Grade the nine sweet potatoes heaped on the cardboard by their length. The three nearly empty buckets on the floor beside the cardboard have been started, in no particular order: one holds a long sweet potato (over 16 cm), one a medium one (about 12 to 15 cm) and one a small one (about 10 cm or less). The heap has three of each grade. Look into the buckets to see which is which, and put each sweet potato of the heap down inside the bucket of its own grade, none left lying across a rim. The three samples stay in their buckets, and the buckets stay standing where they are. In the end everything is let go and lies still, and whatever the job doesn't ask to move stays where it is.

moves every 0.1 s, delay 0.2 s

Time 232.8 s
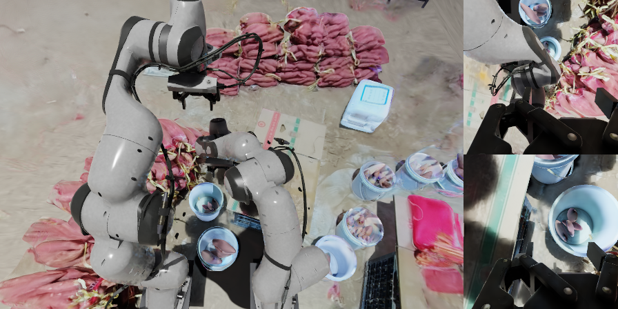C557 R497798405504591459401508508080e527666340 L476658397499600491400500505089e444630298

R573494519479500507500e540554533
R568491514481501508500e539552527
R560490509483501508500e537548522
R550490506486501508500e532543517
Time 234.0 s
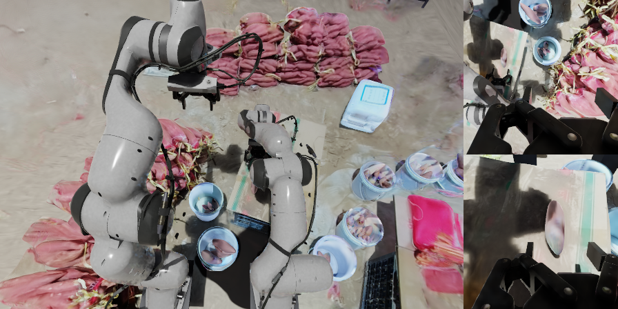C557 R540793411494569428401502510080e549692356 L476658397499600491400500505089e444630298

hold
hold
hold
hold
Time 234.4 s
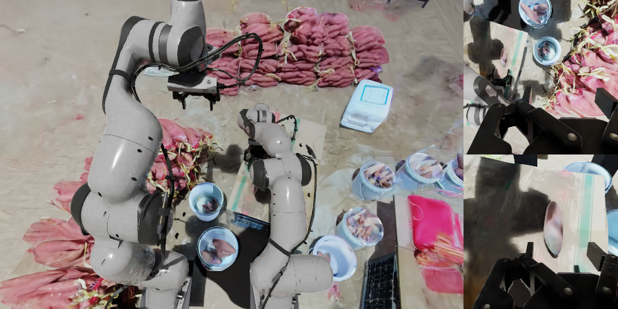C557 R540793412494568427400501509080e549693356 L476658397499600491400500505089e444630298

hold
hold
hold
hold
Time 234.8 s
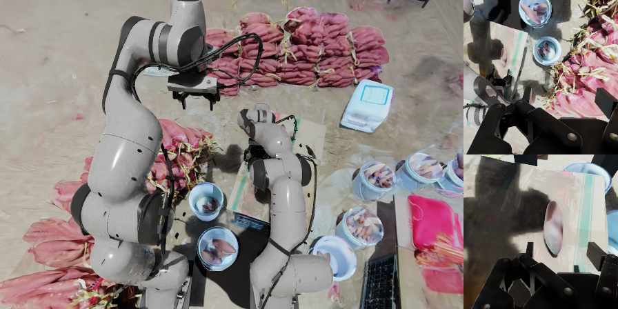C557 R540793412493568427400500509080e549694356 L476658397499600491400500505089e444630298

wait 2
R500505491
R499510483500502500500
R499515474
R499518469500503500500
R498515470
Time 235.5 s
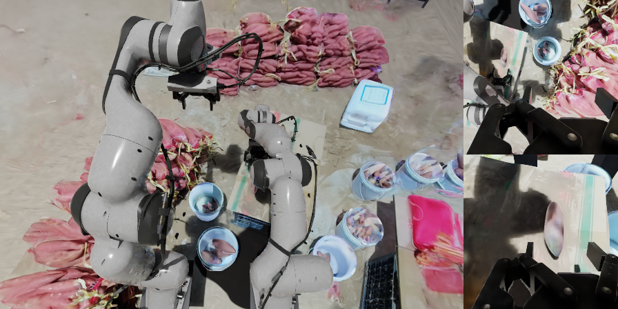C557 R540794410493567426400500509080e549693356 L476658397499600491400500505089e444630298

R497511473
R496509476
R496508478502502501500
R496509478502502501500
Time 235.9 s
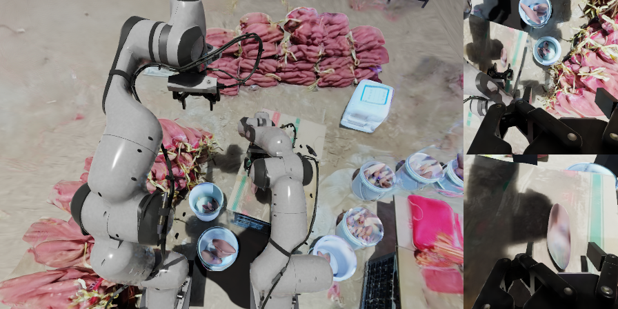C557 R540801403493566425400500509080e549690355 L476658397499600491400500505089e444630298

R496509478503502501500
R497507482503502501500
R497503485503502501500
R498499490502502500460
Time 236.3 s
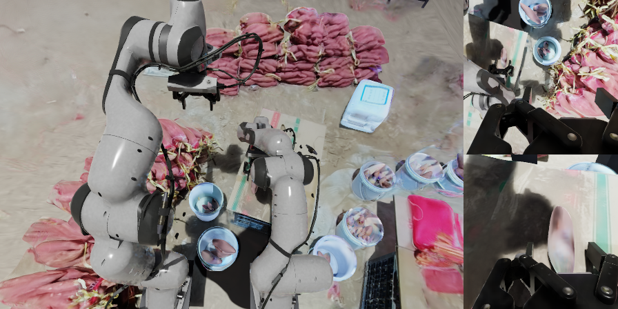C557 R540804399493566425400500509080e549688355 L476658397499600491400500505089e444630298

R498498492502502500460
R498498494503502500460
R498499494502502500460
R497501493502502501460
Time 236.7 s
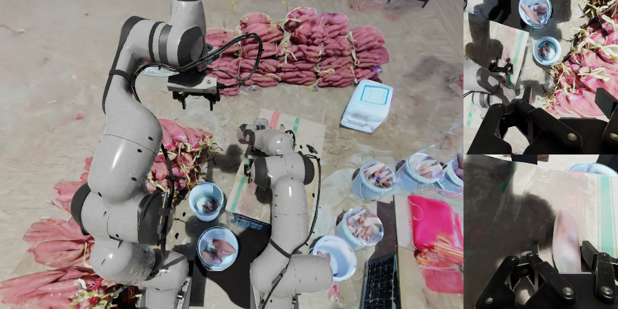C557 R540804397493566425400500509056e549686354 L476658397499600491400500505089e444630298

R497502493502502501460
R497502493502502501462
R497503493501502501462
R498502494500502501462
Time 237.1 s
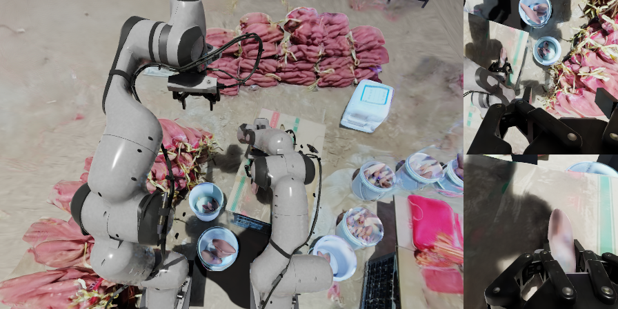C557 R540804397493568427400500510037e549684354 L476658397499600491400500505089e444630298

R498502494
R498502494
R498502494
R499502495
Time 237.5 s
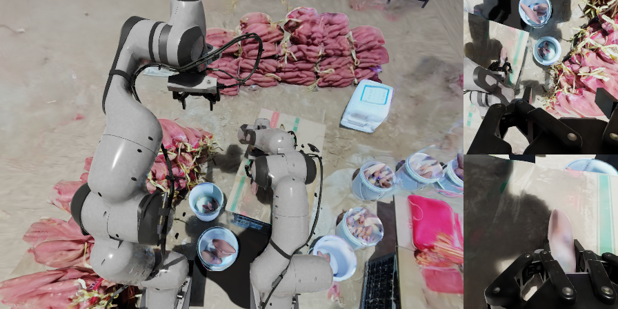C557 R539804397491569428401499511037e549682353 L476658397499600491400500505089e444630298

R500496496
R500490496
R500476497
R501463498
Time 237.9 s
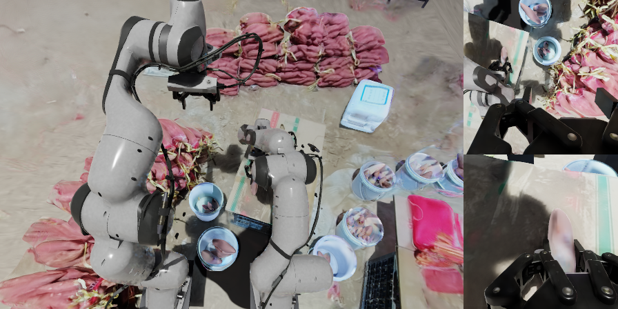C557 R539804396491568428401499512037e549682353 L476658397499600491400500505089e444630298

R502447500
R502434500
R502427500
R502426499
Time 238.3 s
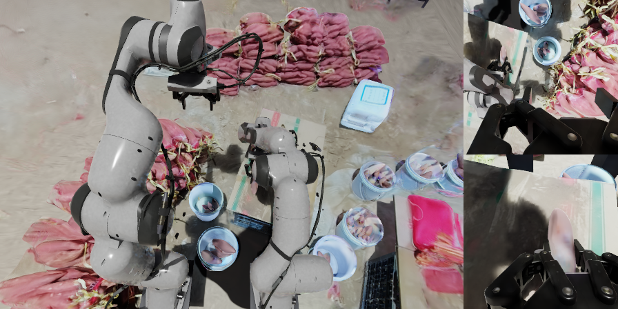C557 R538798396490568428401499512037e549677351 L476658397499600491400500505089e444630298

R503445498
R503464497
R503481497
R503490497497500498490
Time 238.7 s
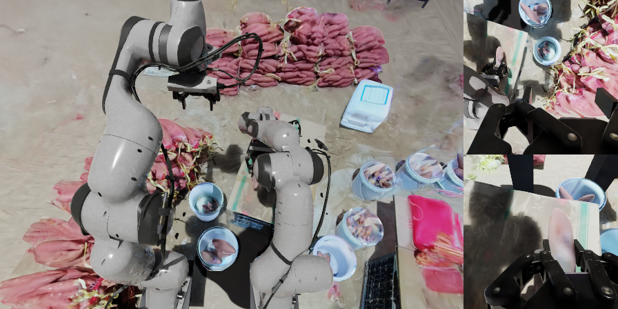C557 R538780397490569429401498511037e549668346 L476658397499600491400500505089e444630298

R503493498497500498490
R503492500
R503492502
R503493504
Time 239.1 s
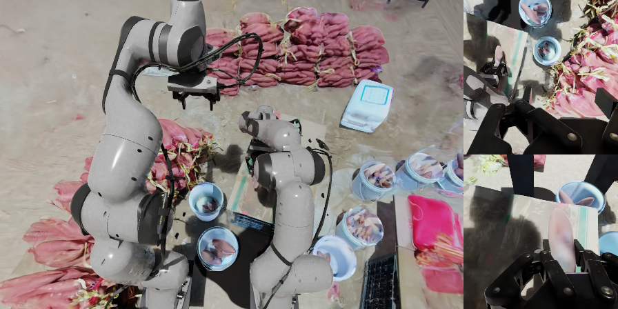C557 R538779395490568428401498511037e549667345 L476658397499600491400500505089e444630298

R503495505
R503497505
R502500503
R502502502
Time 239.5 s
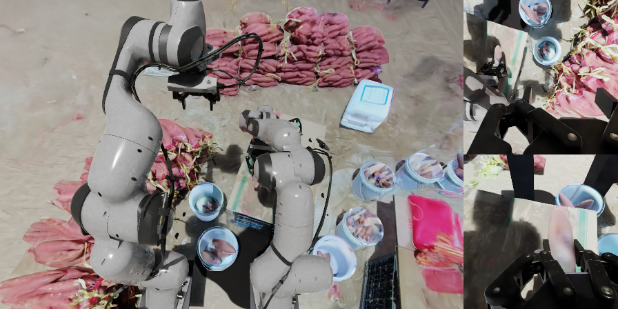C557 R539777395490567427401499512037e549667345 L476658397499600491400500505089e444630298

R502503501
R502503500
R501503500
R500503501
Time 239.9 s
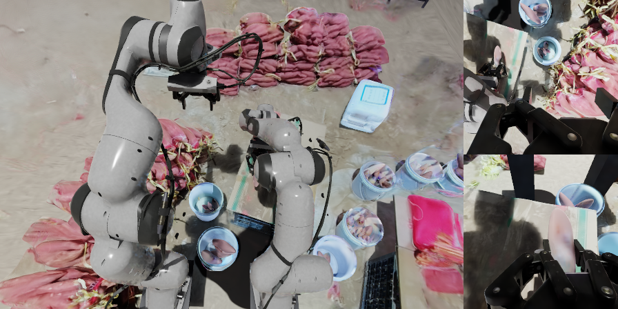C557 R539776396491568427401499512037e549667345 L476658397499600491400500505089e444630298

R500502501
hold
hold
hold
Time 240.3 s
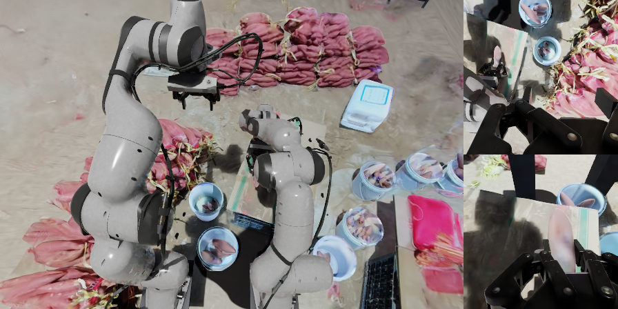C557 R539777396491567427401500511037e549667346 L476658397499600491400500505089e444630298

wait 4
R500500499500500501490e501498499
R501501500501500503490e503497498
R502502501503501506490e506496497
R503503502504502511490e510493496
R505504504507504516490e516490494
R507506506510506520490e521487491
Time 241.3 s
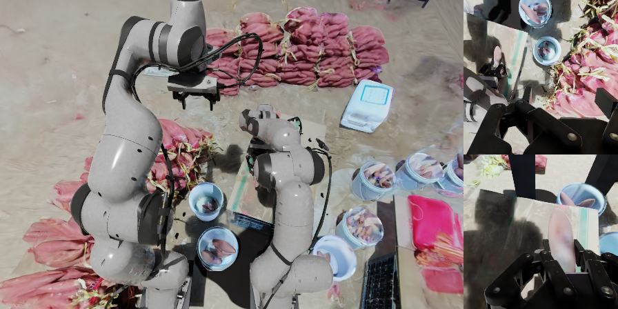C557 R539777396491568427401499511037e550667346 L476658397499600491400500505089e444630298

R510507507513507523490e524483488
R512505507516508525490e527479485
R514502508519509526490e528475481
R517499509522510526490e529472477
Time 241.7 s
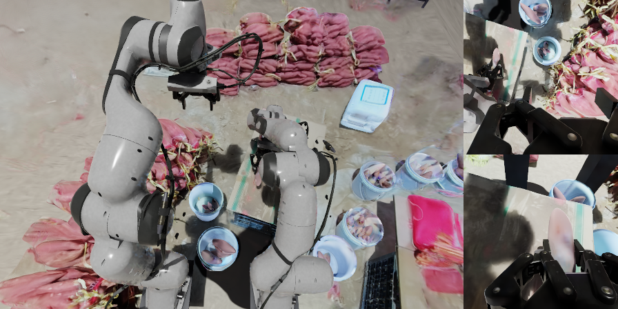C557 R542779399478570432403482513037e554667345 L476658397499600491400500505089e444630298

R521498510525511526490e529470474
R527497511528512524490e529469471
R534496511531513521490e529468468
R542496510533514517490e528467465
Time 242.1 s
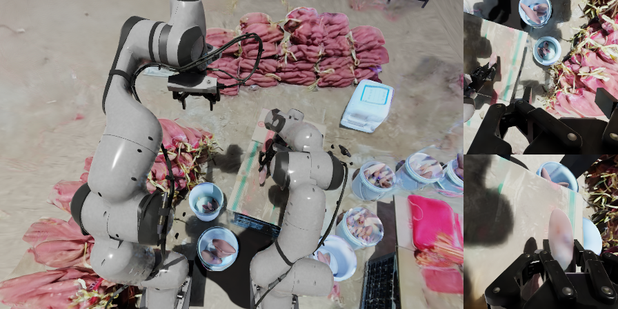C557 R550781404452573451413453515037e564662341 L476658397499600491400500505089e444630298

R550495507535515513490e527466462
R558494504536516509490e525466459
R565494498537517504490e522466457
R573494491536518499490e519467455
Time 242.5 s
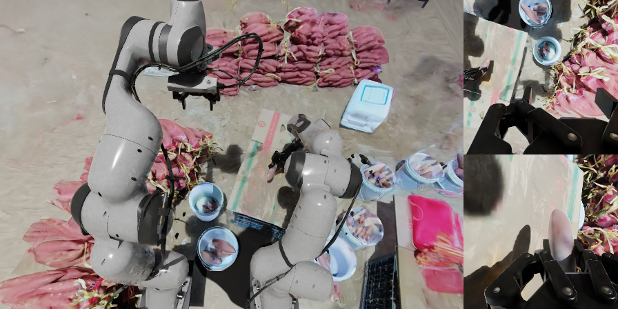C557 R564782410436574481424436508037e573657334 L476658397499600491400500505089e444630298

R579495482534519494490e516467454
R583497472531519489490e513468453
R586498461528520485490e509469453
R586500449524520481490e506470453
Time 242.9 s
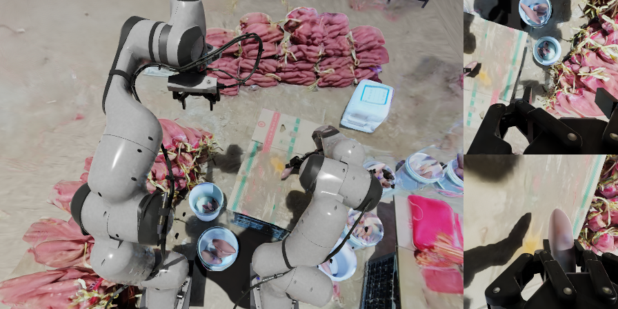C557 R588782409436575518424435499037e580651325 L476658397499600491400500505089e444630298

R584501437520519478490e502471453
R580502426515519476490e499472453
R574502416510518475490e496474455
R566503408506517475490e493475456
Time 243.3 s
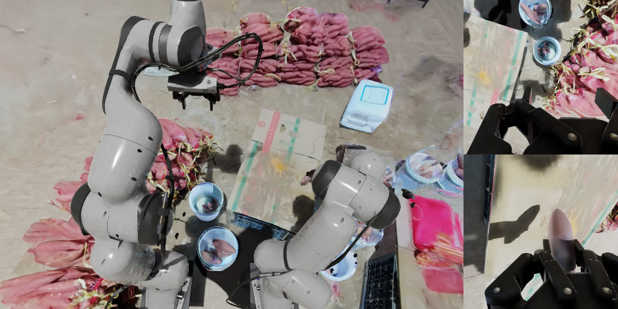C557 R612783399452577543415447500037e584647316 L476658397499600491400500505089e444630298

R556503402502516475490e490476458
R546503398498515476490e487478461
R535503396494514478490e485479463
R525502398492512480490e484481466
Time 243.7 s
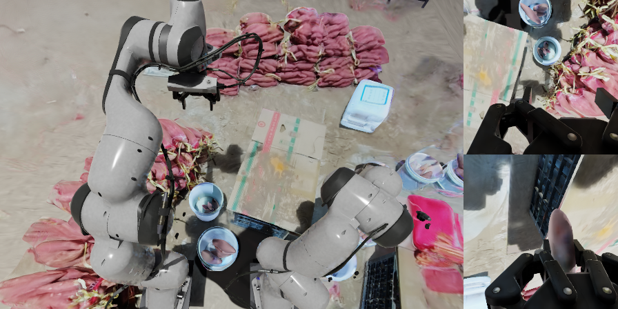C557 R634786376478581555406467511037e586642306 L476658397499600491400500505089e444630298

R516502401491511483490e483482468
R509501407490510485490e483484471
R502500414489509487490e483485474
R498499423489507489490e482487478
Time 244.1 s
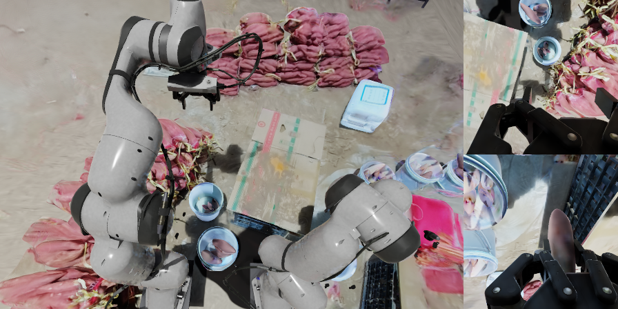C557 R644789351499586552404484524037e585639298 L476658397499600491400500505089e444630298

R494497434490506491490e483488481
R492496446491505493490e483489484
R492495457493504494490e485491487
R493494468495503495490e486492489
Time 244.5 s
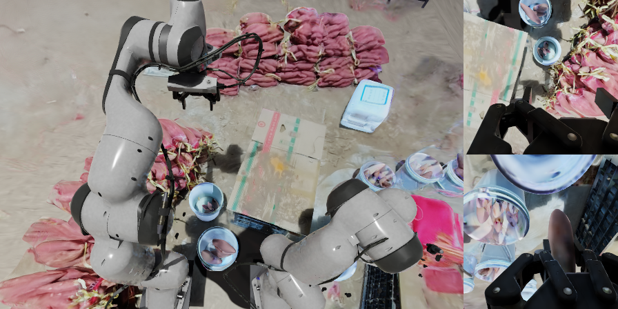C557 R645791333509589545405494530037e584637294 L476658397499600491400500505089e444630298

R494494475496502496490
R495494478496502496490
R495495479496502497490
R495495479496502497490
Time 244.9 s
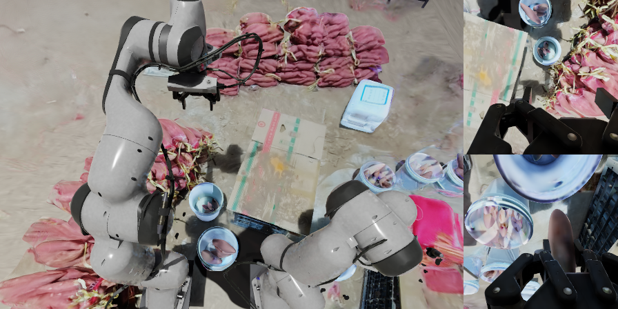C557 R645791329511590543405496532037e582636293 L476658397499600491400500505089e444630298

R495495480496502497490
R495495483497502497490
R496495489
R498496495
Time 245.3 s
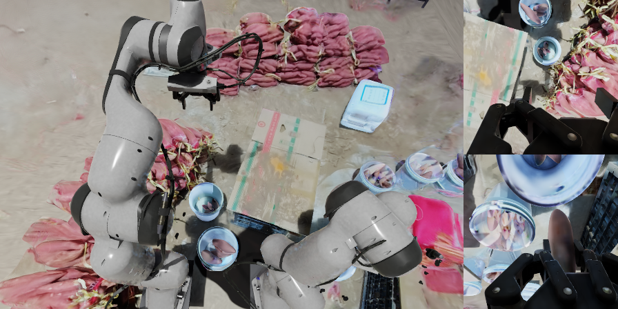C557 R644791326512591541406498533037e582636292 L476658397499600491400500505089e444630298

hold
hold
R501502502
R501503501
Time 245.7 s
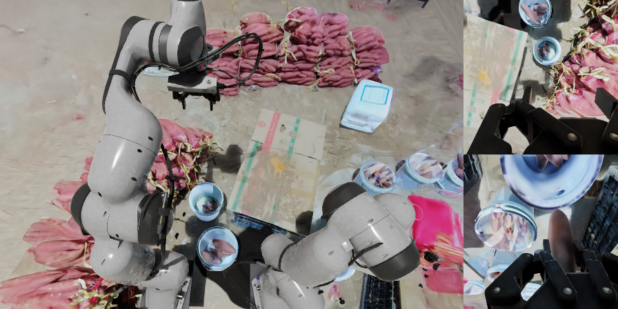C557 R643789323515591540406500534037e579634291 L476658397499600491400500505089e444630298

R501503501
R501503501
R501503500
R501503501
R501503501
R502503501
R502502501
R502502501
R503501501
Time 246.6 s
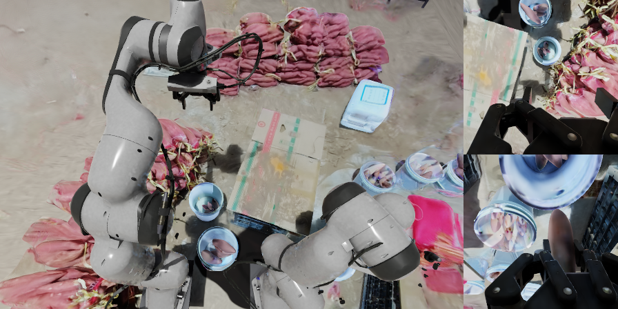C557 R643789323514591540406500534037e579634291 L476658397499600491400500505089e444630298

R502500501
hold
hold
hold
